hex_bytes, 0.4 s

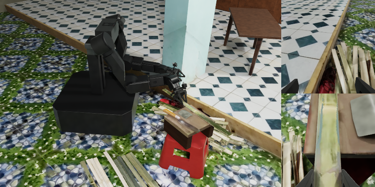R 294 1035 1407, 43 62 -66, -83 0 -55, 33. L 335 1068 1782, 86 18 -48, -49 0 -87, 69. Base. Camera 1412, 0 56 83, 100 0 0

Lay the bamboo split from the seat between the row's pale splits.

81A8147D17DF7E27E0FFF8008008008008008004BF800800800
